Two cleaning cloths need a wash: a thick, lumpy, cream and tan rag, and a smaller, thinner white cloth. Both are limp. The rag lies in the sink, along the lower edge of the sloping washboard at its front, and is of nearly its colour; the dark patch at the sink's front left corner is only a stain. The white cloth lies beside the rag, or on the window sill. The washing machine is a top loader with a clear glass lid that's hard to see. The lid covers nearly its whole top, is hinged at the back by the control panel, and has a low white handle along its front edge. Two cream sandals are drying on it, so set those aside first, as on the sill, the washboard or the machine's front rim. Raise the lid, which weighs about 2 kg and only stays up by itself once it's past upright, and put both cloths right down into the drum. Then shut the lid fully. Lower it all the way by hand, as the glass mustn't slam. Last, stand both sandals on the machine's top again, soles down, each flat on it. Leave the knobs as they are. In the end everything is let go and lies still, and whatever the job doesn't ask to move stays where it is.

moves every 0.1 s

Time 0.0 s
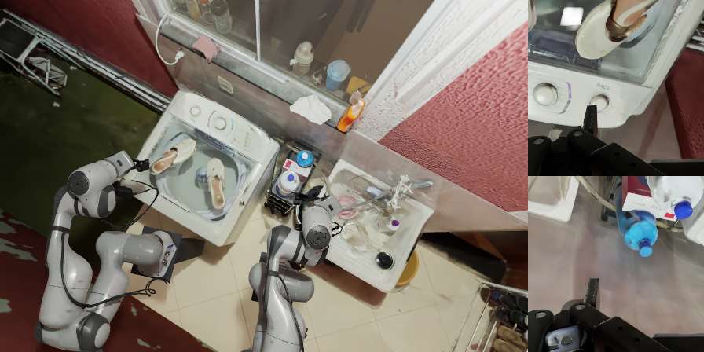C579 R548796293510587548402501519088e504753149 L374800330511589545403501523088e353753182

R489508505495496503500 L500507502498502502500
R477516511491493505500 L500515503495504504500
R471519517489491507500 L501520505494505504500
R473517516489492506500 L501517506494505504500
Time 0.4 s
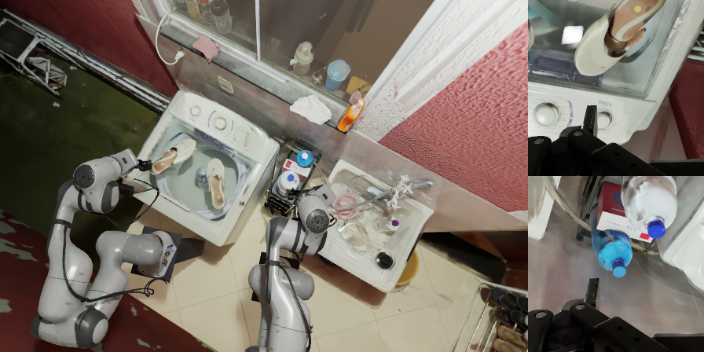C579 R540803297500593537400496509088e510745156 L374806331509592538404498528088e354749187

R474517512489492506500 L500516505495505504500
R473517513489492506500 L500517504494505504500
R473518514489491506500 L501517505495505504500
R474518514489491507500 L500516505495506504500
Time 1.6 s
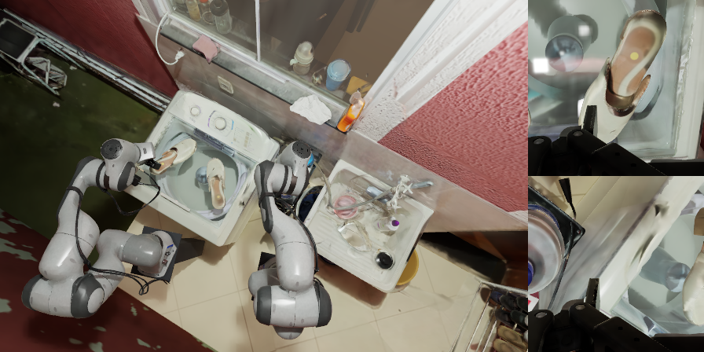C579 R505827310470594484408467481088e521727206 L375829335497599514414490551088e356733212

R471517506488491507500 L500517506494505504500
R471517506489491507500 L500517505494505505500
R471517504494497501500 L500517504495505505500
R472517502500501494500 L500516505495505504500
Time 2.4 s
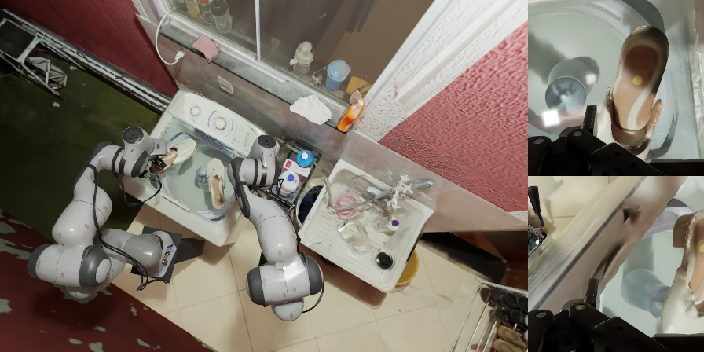C579 R481842311477594474406471480088e515727221 L375843338485599498424490564088e362727233

R471519495502502492500 L500516505495505504500
R472519494502503492500 L500517505495505504500
R473519492502503493500 L499518506494505504500
R473518492502502493500 L501518506494506505500
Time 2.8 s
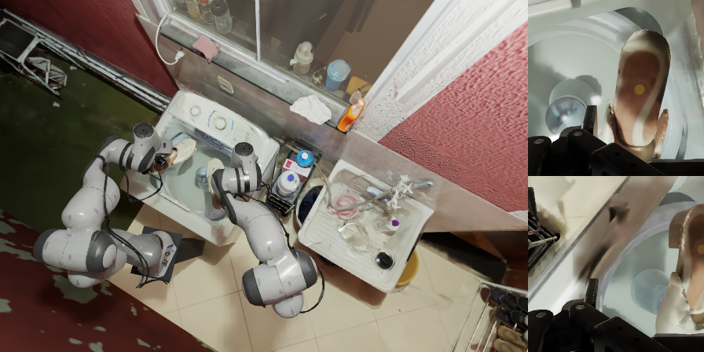C579 R469850308486596477403482483088e512728223 L375851340479597492430491571088e366726244

R472518492502502492500 L501517505494505504500
R471518491502502492500 L500516505495505505500
R472518492502503493500 L500516505495505504500
R473518492502503493500 L500517505494505505500
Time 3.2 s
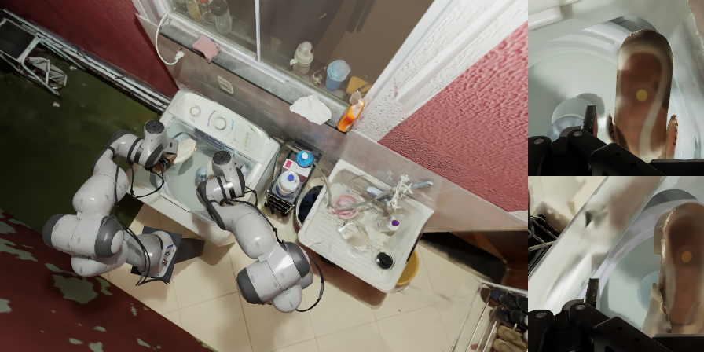C579 R457857303496598479401493486088e507729227 L375858341472595486436492577088e370727254

R475516493502502493500 L501515504494505504500
R477513494502501494500 L500512505496504504500
R483510496501501496500 L500509503497503503500
R492506499 L499505501
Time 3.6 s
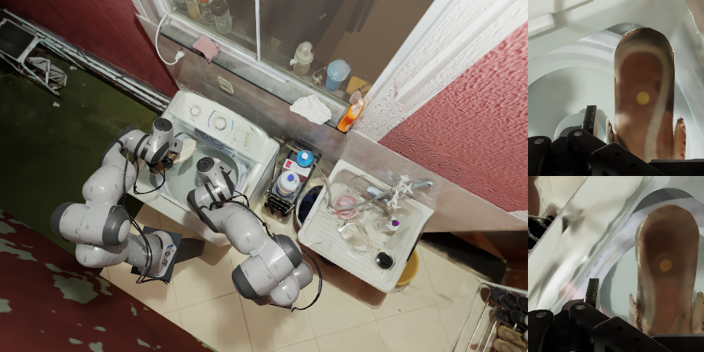C579 R449862301503598481401500487088e503731231 L375863343467593482441494580088e373729262

R493505499501501498500 L501505502498501501500
R492505499501501497500 L501504502498502501500
R489506497501501497500 L500506502
R491506499 L500505502499501501500
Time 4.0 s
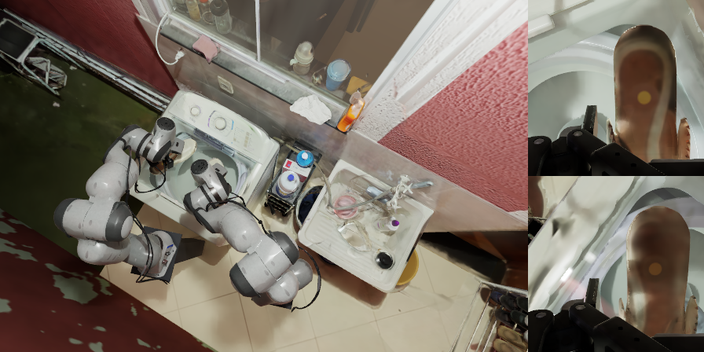C579 R445864300505598482401503489088e501732232 L375865343465592481442495582088e374730265

R495504500501501498500 L500503501499501501500
R495504499 L500503501
R492504498 L501504501499501502500
R493504498500500499500 L500504502499501502500
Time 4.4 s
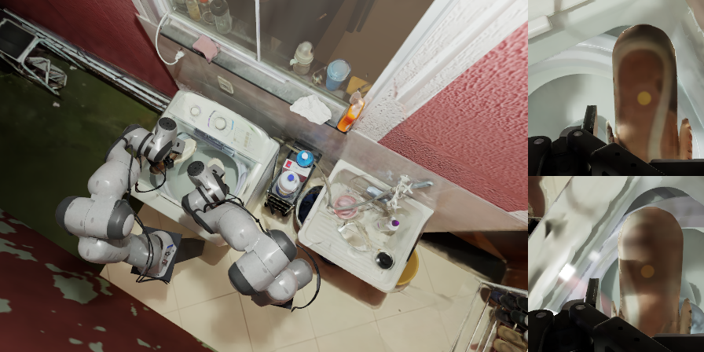C579 R443865299507598482401505489088e500732233 L375866343464591480443495582088e375731266

R497502500 L501502502
R498501500
hold
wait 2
R501514497 L495512497
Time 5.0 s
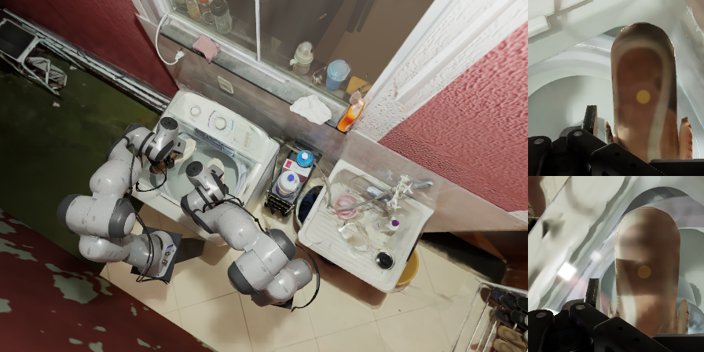C579 R443866299508598482401506489088e499733235 L375867344463591480444495583088e376731268

R503527494500499499500 L491524494
R503536492 L487534493
R502534492501498500500 L488533494
R501523495 L491523496
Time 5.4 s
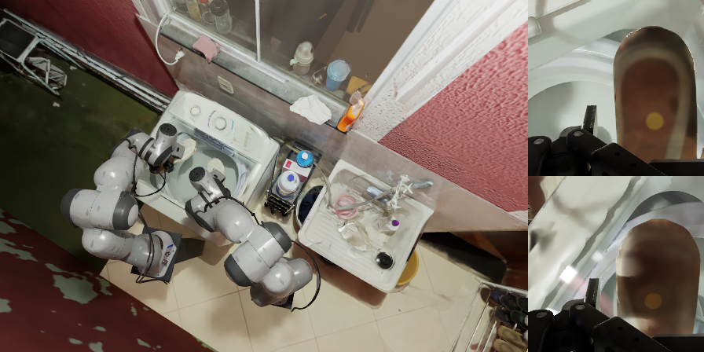C579 R444879295509598483401507487088e497736240 L370879341463590479444496582088e377733273

R501517497 L494517497
R500510499 L496509499
R501507499 L497506500
R501503500500500500460 L498503501500501500460
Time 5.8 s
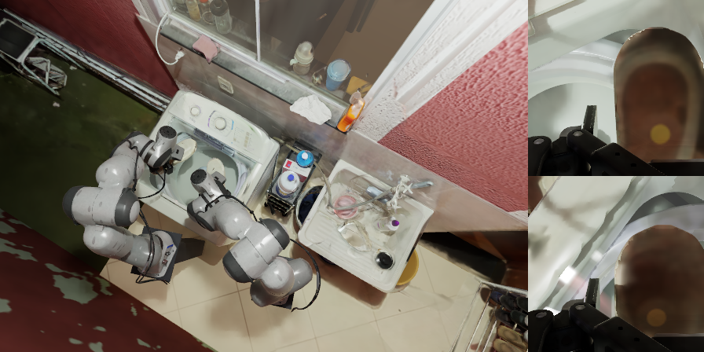C579 R444883295509598483401507487087e495737242 L369882340463590480444495583086e377734275

R500500501500500500460 L499502500500501500460
R500499501500500500460 L500501500500500500460
R500500500500500500460 L500501501500500499460
R501500499500500500460 L500501501500500499460
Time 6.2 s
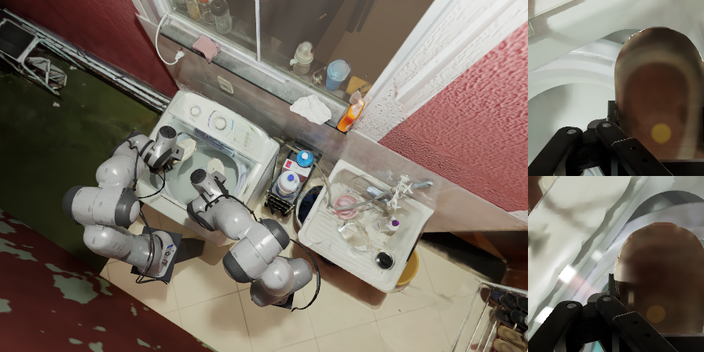C579 R444883295509598483401507487061e496737242 L369882340463591480444496583059e377734275

R501502499500500500460 L499501500500500500460
R501496498500500500460 L499496499500500500460
R500489498500500500460 L498490499500500500460
R500475496 L497476497
